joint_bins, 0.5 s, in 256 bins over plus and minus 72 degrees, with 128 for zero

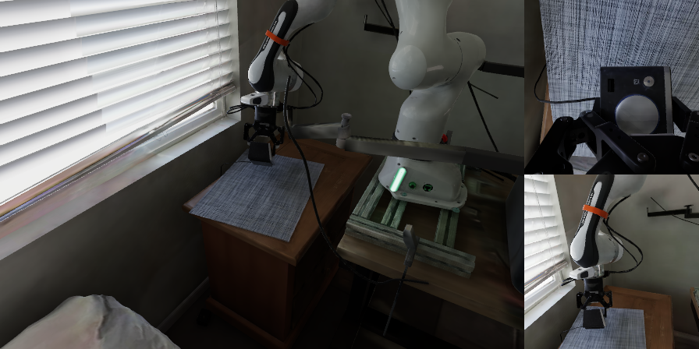R joints -27 32 19 -134 13 156 -131, 469 -14 89, -9 29 -95, -95 -31 0, 77. Camera -48 865 685, 42 -71 -56, -86 -51 0

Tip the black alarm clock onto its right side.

110 147 134 150 136 93 111 109
